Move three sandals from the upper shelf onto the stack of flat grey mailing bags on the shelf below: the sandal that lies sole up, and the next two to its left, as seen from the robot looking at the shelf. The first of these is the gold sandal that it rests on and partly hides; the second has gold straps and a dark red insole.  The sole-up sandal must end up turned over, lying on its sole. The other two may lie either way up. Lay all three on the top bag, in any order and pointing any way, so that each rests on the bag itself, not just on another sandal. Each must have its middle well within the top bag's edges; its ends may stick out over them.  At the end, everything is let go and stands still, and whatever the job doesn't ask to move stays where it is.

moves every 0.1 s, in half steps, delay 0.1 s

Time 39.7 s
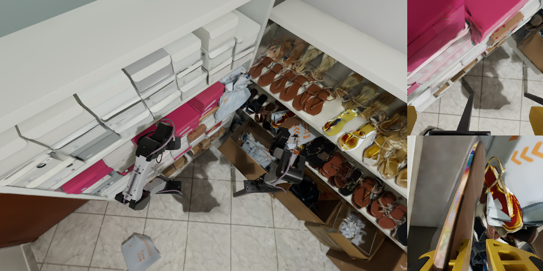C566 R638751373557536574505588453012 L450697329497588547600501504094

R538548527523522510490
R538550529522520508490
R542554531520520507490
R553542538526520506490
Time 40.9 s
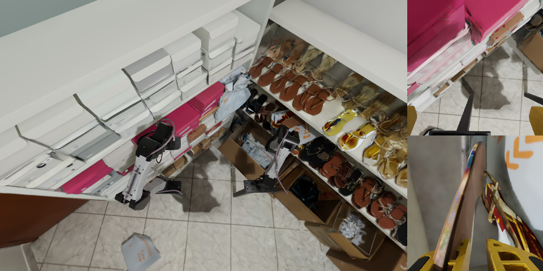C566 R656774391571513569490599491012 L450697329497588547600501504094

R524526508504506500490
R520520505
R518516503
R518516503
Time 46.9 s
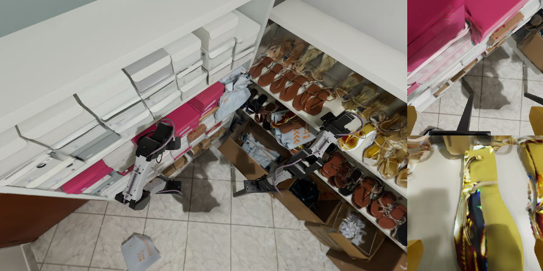C566 R697710364570553548553506416093 L450697329497588547600501504094

R546504523
R550500528498498496500
R558502532
R541506519
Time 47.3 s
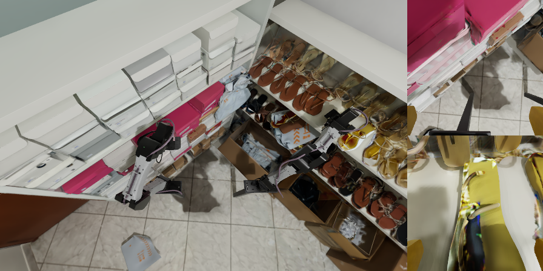C566 R706712369571552548555502416093 L450697329497588547600501504094

R533508514
R531500514
R531498514
R527502510
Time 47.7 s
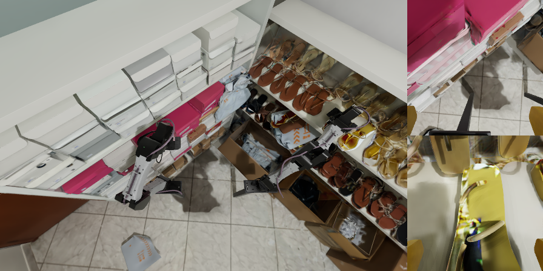C566 R711714373571552548555501417093 L450697329497588547600501504094

R524504508
R520502505
R518500505
R518500503
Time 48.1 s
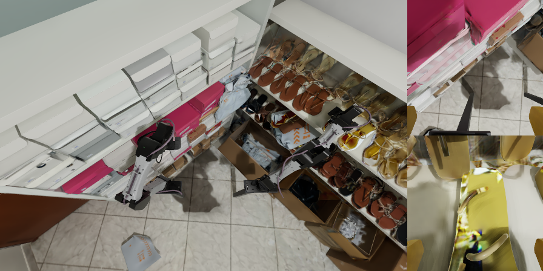C566 R715715376571552548555501417093 L450697329497588547600501504094

R520500503
R516500501
R510500499
R506498496
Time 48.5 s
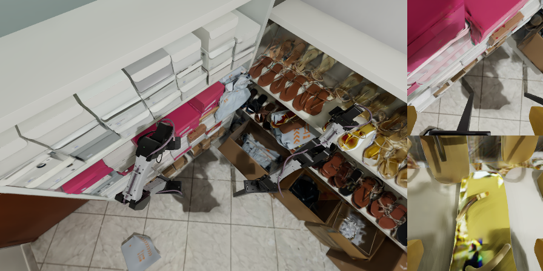C566 R717716377571552548555501417093 L450697329497588547600501504094

R506496496
R506496496
R504496496
R504498496
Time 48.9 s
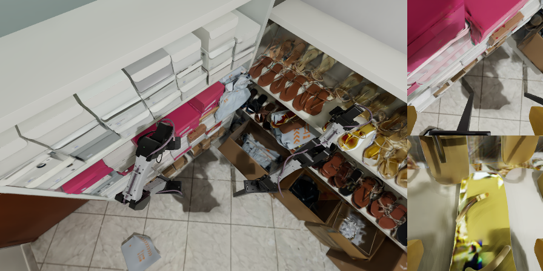C566 R717716377571552548555501417093 L450697329497588547600501504094

hold
hold
hold
hold
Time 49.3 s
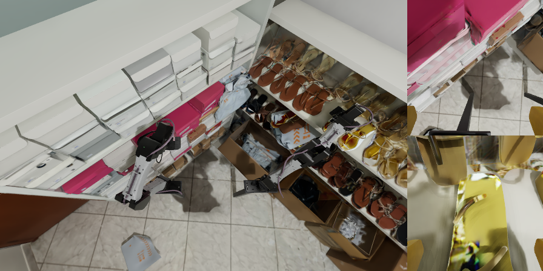C566 R717715376571552548555502416093 L450697329497588547600501504094

hold
hold
R500506500
R502512500
R502518500
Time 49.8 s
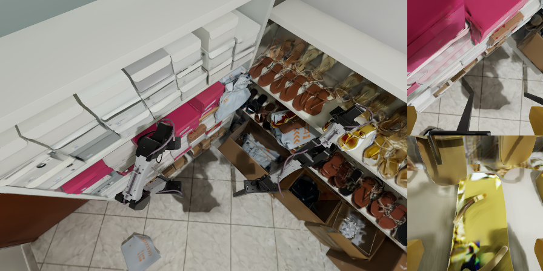C566 R717716377571552548555502416093 L450697329497588547600501504094

R502524500
R500534500
R498544498
R498550498496498506500
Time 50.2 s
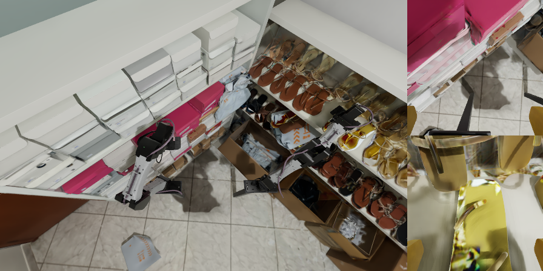C566 R718715377572549549555503416093 L450697329497588547600501504094

R498548498496498506500
R498548498496498506500
R498548498496498504500
R498550498496498504500
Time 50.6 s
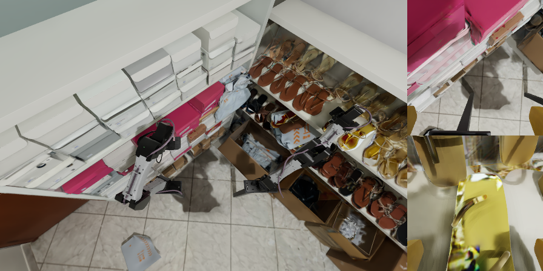C566 R719717377572550549555503417093 L450697329497588547600501504094

R496550498496498506500
R496544496494500506500
R494538498494500504500
R494532496496500504500
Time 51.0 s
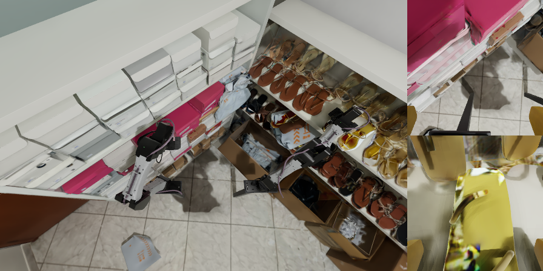C566 R719720378571550550555503417093 L450697329497588547600501504094

R494532496496500504500
R494528496
R494528496
R496520498
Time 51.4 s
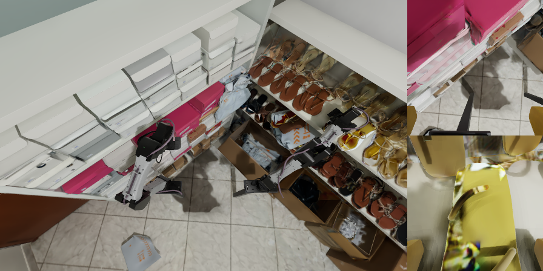C566 R719722377571551549555503417093 L450697329497588547600501504094

R498508500
hold
hold
R498500500500498500460
